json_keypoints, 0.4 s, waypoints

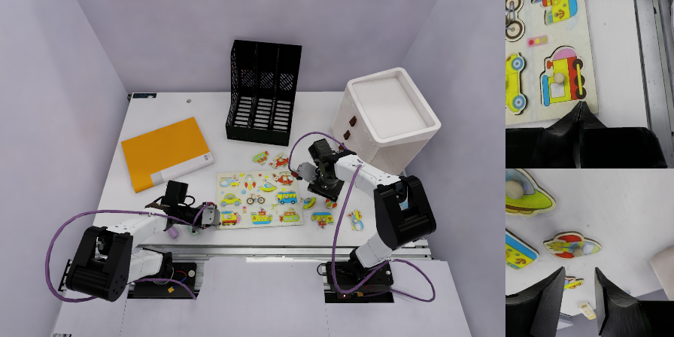R 254 -255 44, 13 -7 -99, 88 -46 15, 31. L 162 142 25, 4 -85 -52, -99 4 -14, 0. Camera -169 9 957, 51 2 -86, 0 -100 -2
{"right": {"points": [238.3, -245.7, 162.9, 231.7, -242.9, 40.5, 276.0, -266.3, 48.0]}, "left": {"points": [157.7, 244.1, 87.9, 152.2, 142.4, 23.6, 172.0, 141.6, 26.4]}}

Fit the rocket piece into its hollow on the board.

{"right": {"points": [238.7, -245.8, 136.9, 233.0, -242.6, 14.4, 276.8, -265.6, 22.0]}, "left": {"points": [154.6, 248.3, 83.7, 150.1, 150.6, 13.5, 170.0, 150.1, 15.7]}}
